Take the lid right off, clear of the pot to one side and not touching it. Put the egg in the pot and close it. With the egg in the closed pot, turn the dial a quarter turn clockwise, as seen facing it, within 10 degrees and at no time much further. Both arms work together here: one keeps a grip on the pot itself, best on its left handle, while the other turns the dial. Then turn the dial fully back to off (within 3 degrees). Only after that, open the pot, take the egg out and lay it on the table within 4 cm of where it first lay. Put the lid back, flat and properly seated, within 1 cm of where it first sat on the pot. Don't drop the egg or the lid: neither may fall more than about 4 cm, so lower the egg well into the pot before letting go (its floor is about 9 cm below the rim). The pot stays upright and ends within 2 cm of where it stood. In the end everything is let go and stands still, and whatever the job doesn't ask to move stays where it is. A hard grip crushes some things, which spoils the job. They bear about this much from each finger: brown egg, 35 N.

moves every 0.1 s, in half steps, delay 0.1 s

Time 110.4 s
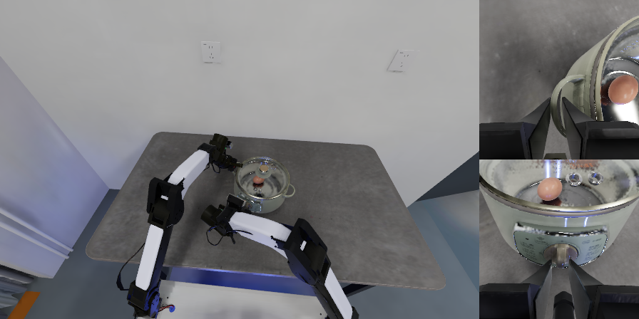C546 R511683353541556573587500451017 L499681405546581538583476450013

R502498500500500500504
hold
hold
hold
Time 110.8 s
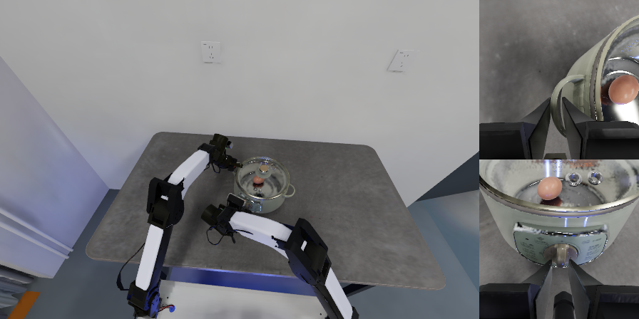C546 R511683353540556572587501451017 L499680405545581538583477449013

hold
R502498502509502513500
R502498502519504526500
R500498502521506534500
R502498502522508536500
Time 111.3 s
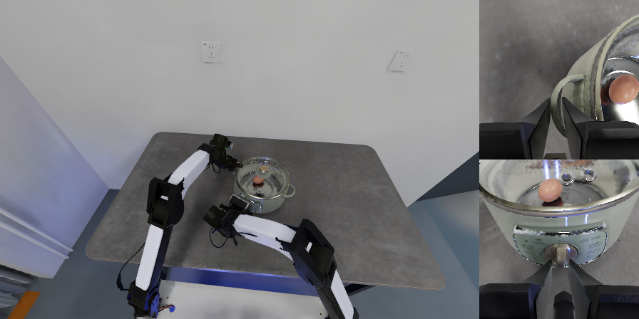C546 R511683353535555576586514451017 L499680405545581538583478449013

R502498502520508538500
R502498502520506538500
R502500502520506538500
R502500504522506538504
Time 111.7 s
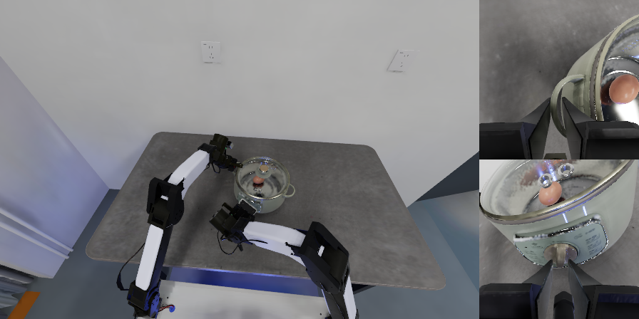C546 R511683352525551582577541451015 L499680405545581538583478449013

R502500504520506538500
R502500504520506538500
R502500504520508538500
R502500504522508538500
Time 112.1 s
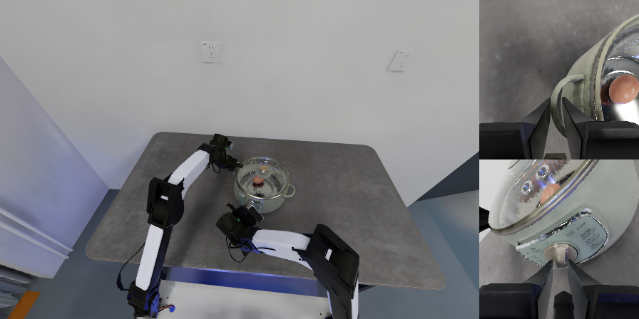C546 R512683352516545588563564456015 L499680405545581538583478449013

R502500504522506538500
R502498504522506538500
R502500504520506538500
R504500504522508538500
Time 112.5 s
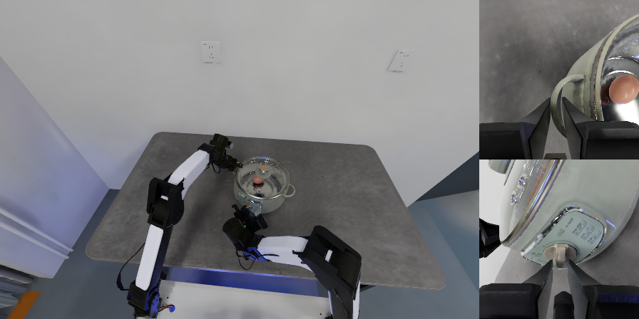C546 R512683352509535593543583464015 L499680405545581538583478449013

R502500504522508540500
R502500504522508540500
R502500504522506538500
R504500504522506538500
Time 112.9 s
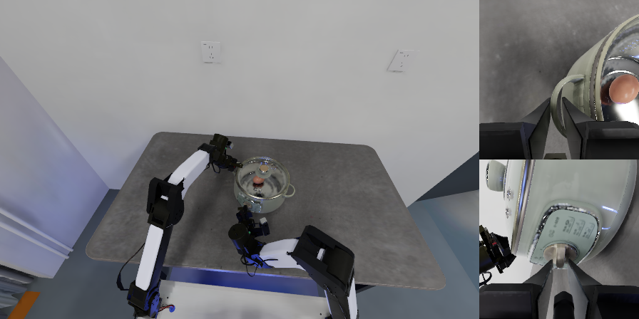C546 R512683352506524597520595475015 L499680405545581538583478449013

R502500504522506538500
R502500504522506538500
R502500504513504525500
R502502504505500512500
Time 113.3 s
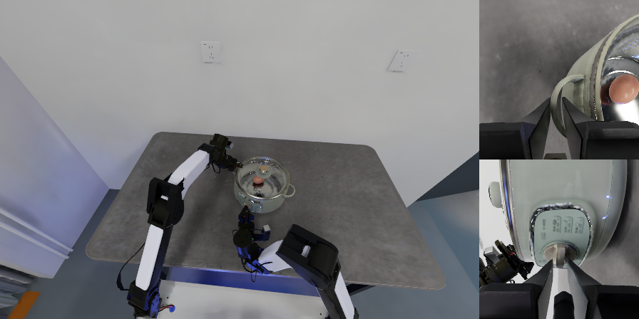C546 R512683352505512599496599488015 L499680405545581538583478449013

R502502504
R502502504
R502502504
R502502504
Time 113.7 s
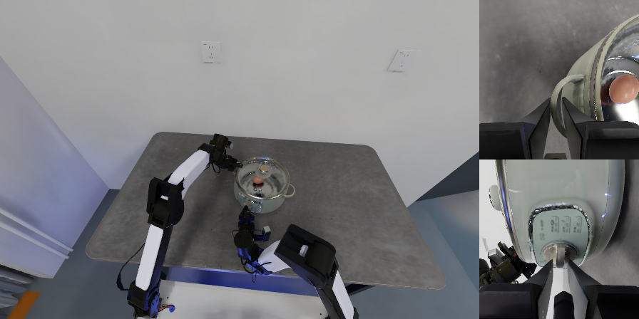C546 R512683352505511599493599489015 L499680405545581538583478449013

R502502504
R502502504
R502502504
R502502504492498485500
R502502504483496472500
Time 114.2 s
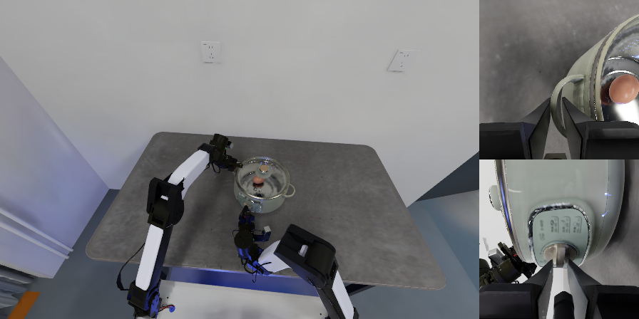C546 R512683352505511599494599489015 L499680405545581538583478449013

R502504502478494460500
R502504502478494458500
R502504502478494458500
R504504502476494458500
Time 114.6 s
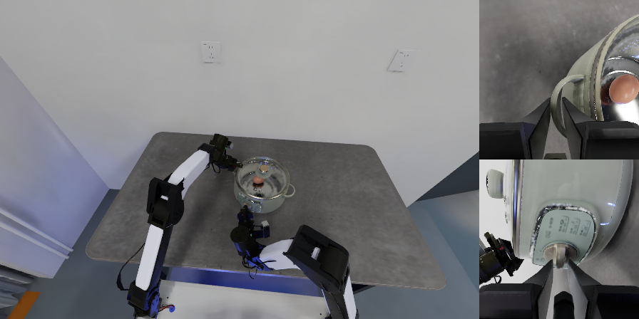C546 R512683352506522597515596477014 L499680405545581538583478449013

R504504502476494458500
R504504502476494458500
R504504502478494460500
R504504502478494460500
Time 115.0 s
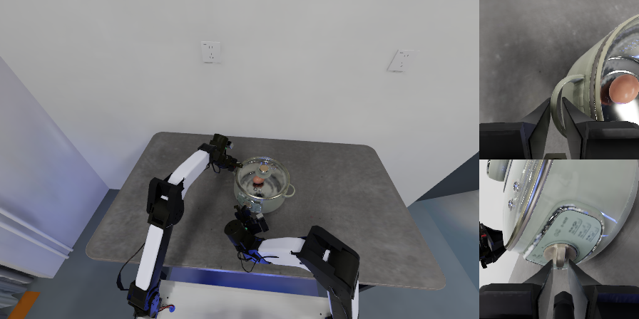C546 R512682352510534594539585465014 L499680405545581538583478449013

R504504502476494460500
R504504502476494458500
R504504502476494460500
R504502502478494460500
